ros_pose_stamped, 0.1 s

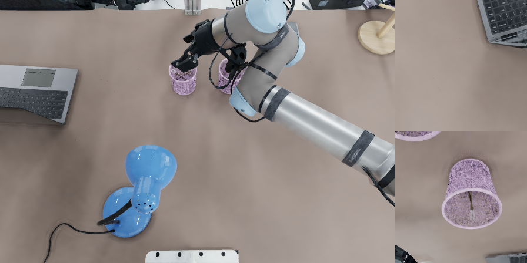R 659 28 177, 25 63 -73, -93 36 0, 88. L 415 809 227, 0 9 -100, -33 -94 -8, 87. Camera 188 -15 796, 34 -1 -94, -1 -100 1
right_pose: {position: {x: 0.6594, y: 0.0284, z: 0.1769}, orientation: {x: -0.528, y: 0.767, z: 0.205, w: 0.301}}
right_gripper: {position: 0.0876}
left_pose: {position: {x: 0.4151, y: 0.8095, z: 0.2268}, orientation: {x: -0.985, y: 0.167, z: 0.006, w: 0.043}}
left_gripper: {position: 0.0869}

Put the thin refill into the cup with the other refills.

finished: true
